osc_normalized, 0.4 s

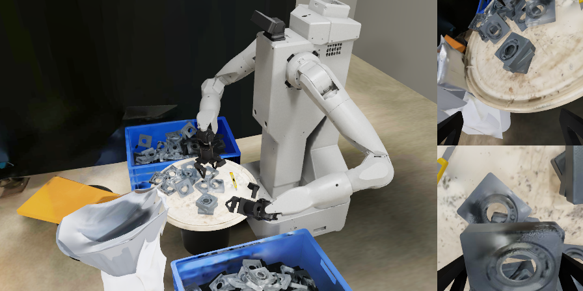R 398 0 114, -5 8 -100, 88 47 -1, 81. L 383 319 162, 31 -81 -50, -83 3 -56, 89. Camera 881 1502 1352, -28 -78 -56, -94 34 0

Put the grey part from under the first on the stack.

[0.106, 0.271, 0.016, 0.005, -0.005, 0.025, -0.20, 0.000, 0.000, 0.000, 0.000, 0.000, 0.000, -0.98]
